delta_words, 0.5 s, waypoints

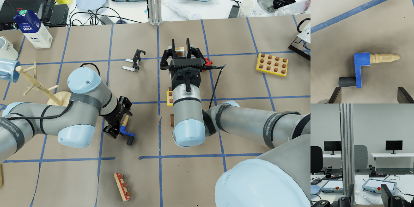R 55 501 440, -3 1 100, 100 0 3, 43. L -152 725 246, 17 98 -6, 36 -1 93, 81. Camera 802, -5 91 42, 100 5 0

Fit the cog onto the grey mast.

R right 0 tipaway 0 close 1 L right 72 up 31 away 174 tipaway 14 cw 32 tipright 4 open 1
